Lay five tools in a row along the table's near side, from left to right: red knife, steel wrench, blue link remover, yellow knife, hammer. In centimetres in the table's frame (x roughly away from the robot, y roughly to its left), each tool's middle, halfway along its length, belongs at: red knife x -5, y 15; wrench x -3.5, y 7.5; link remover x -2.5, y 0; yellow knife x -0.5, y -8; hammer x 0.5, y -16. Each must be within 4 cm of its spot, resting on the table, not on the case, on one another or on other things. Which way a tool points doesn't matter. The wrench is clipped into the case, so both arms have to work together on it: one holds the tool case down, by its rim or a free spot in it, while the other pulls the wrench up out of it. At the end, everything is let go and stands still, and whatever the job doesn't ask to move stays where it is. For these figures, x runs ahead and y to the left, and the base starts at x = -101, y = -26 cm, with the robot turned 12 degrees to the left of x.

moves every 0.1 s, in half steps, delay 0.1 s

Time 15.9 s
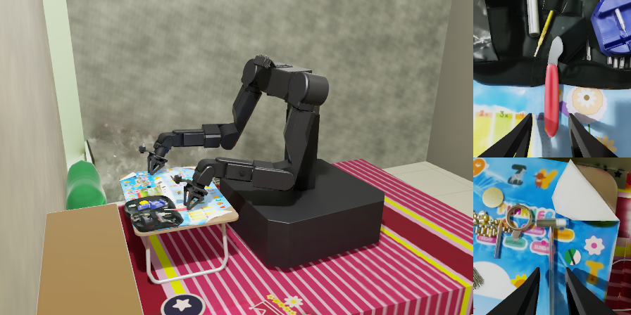C520 R394699729458587474448501586028e485660776 L448699639454587480460500591039e546670644

R494506495 L495506497e493494477
R494510495 L495508497e494494475
R496512494 L494508488
R496506494 L495504491
R496504494 L495502496
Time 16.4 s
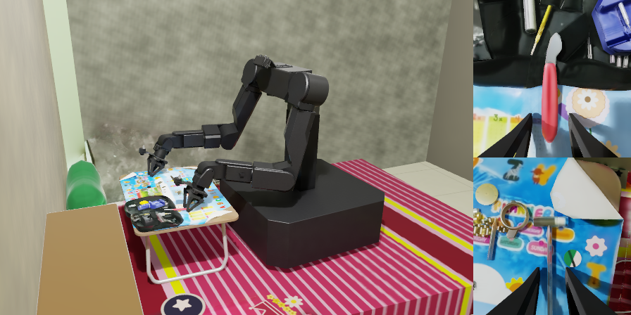C520 R394701729457586474448501586028e485660776 L447701640454586480460500592039e546670642

R496504494 L495502496
R496504494 L495502496
R498504495 L495502496
R498506495 L495502496
R496504494 L498502495
R496504494 L500502496
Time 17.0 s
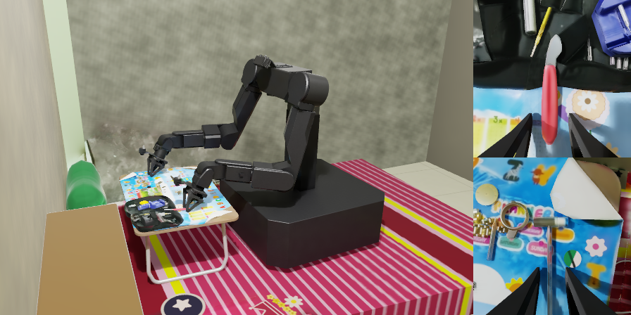C520 R394701729457586473448500586028e485660776 L447701639454586480460500592039e545669642

R498506495 L500502496
R498506495 L500502496
R496504494
R496504494
R498504495
R498506495
R498504495
R496504494500500500472 L501500498498500499460
R496504494500500500472 L501500498498500499460
R500504491501498498486 L500498504500502500474
R500504491 L501498507500502500484
R502506492 L501498507500502500484
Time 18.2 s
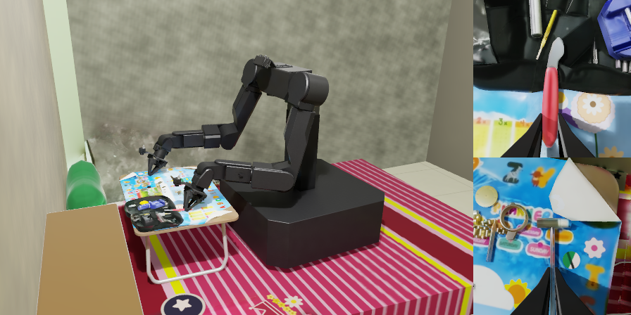C520 R393701729456586473448500586005e485660776 L447701638454586479459500591016e545669641

R503506495 L502498505500502500485
R503482495 L502480505
R503458495 L502464505
R515428492 L501440503
R521402488494500508497 L499422502498500508490
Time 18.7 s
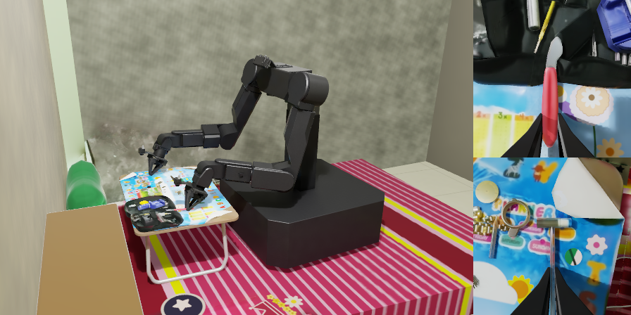C520 R395699729461589476448500585005e486660775 L449700639458588481460501592016e545669641

R559416479494502513497 L518420509497500510490e511498481
R595446477495506511497 L542428514497500510490e533504482
R629474471497506507497 L573454519497502507490
R632476470497508507497 L595478532501500507490
R623466470496510509497e606524502 L606502542
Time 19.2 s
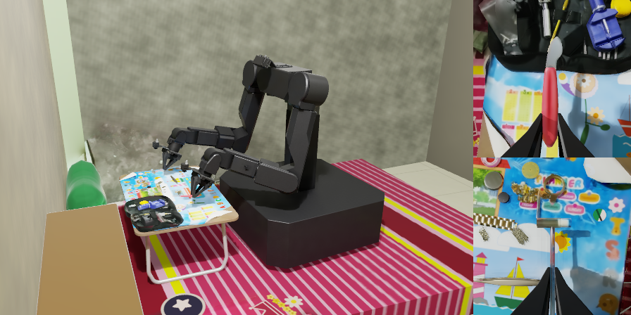C520 R416691725459589478454500589005e501666775 L457687640455586478460501591016e551670637

R621464469495510511497e602516500 L598500536
R612480474497504510497 L568510524
R604496472495502506497 L550530520
R560518486496500505497 L532542513
R525534494496500505497 L520546509e531502524
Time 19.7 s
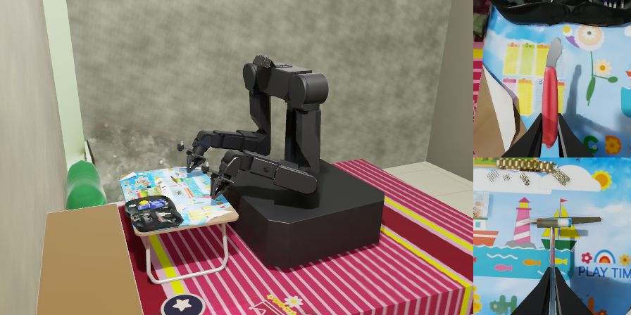C520 R443693718456588481460500592005e525670773 L474692646453585479460501592016e569672641

R500534504 L510538507e518502522
R502536510 L512532508
R503520508 L506518510
R503510508 L506512510
R502500505 L506506512
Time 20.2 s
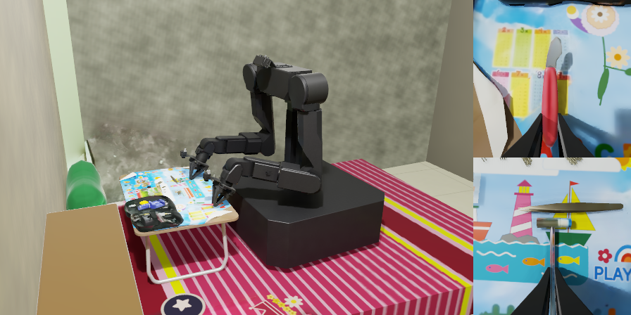C520 R444701717454587480461501592005e529670773 L475699645453586478460502592016e572672642

R504500506 L507504512
R504500506 L506500512
R504500506 L506500512
R504500506 L506500512
R504500506 L506498510
R504500506 L505498509
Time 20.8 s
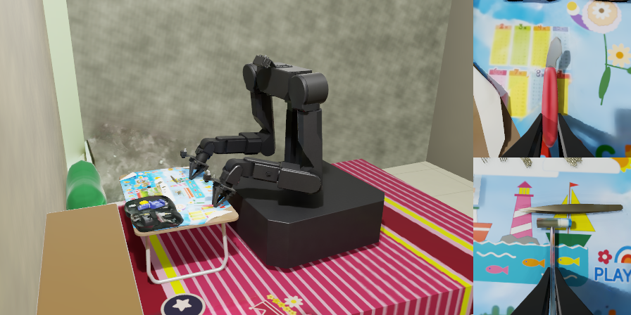C520 R444701717454586480461501592005e529670773 L475700646454586479460501592016e572672643

R504500506 L503496504
R504500506 L501496503
R502500505 L499496502
R502500505
R501500503
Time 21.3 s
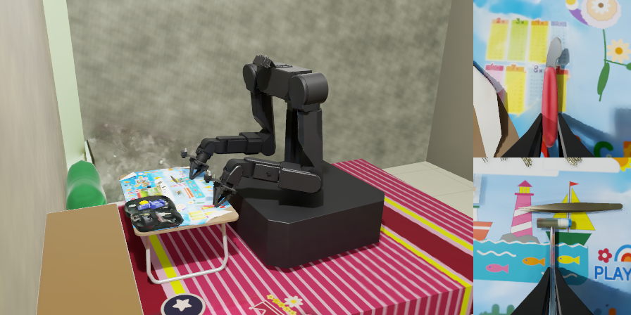C520 R444701718453586480461501592005e530670773 L476700647454586479460500592015e573672644

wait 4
R500498500500500500521 L501500498500500500524
R500500500500500500521 L500500500500500500524
R498498499499500502517 L500500500500500500521
R494498504
R494500504
R494498504
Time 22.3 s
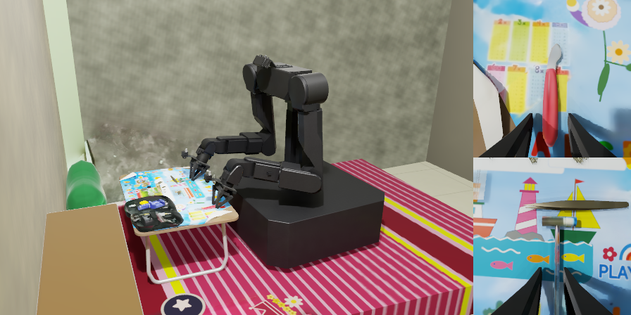C520 R445701717454586479459501591024e530670773 L476700646454586479460500591038e573673644

R494498504
R494472504 L500472500
R494446504 L500444500
R480414477500498504500 L475414479498498504500
R465392448497496510500 L452404461
R439408400492490516540 L409420425495494506500
